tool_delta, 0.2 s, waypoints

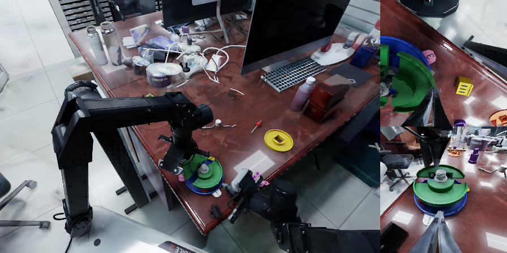R 118 615 279, -71 35 62, 66 0 75, 0. L -20 597 375, 0 100 -1, -90 1 43, 3. Camera 654, 0 75 66, 100 0 0

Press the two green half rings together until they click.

R502500503500500500500 L500497504500500501497
